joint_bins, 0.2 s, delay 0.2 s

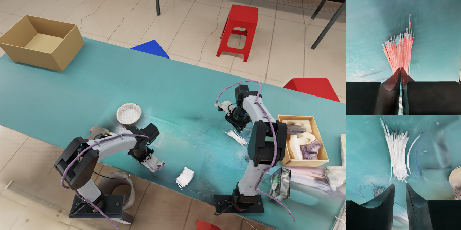R joints -3 109 83 -63 0 -49, 334 -354 75, 3 0 -100, 71 -70 2, 16. L joints -42 97 57 -51 -1 86, 223 154 28, -1 2 -100, -78 62 2, 0. Camera -135 -22 978, 53 0 -85, 0 -100 0

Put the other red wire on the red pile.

128 128 128 128 128 128 50 128 124 129 127 129 128 50
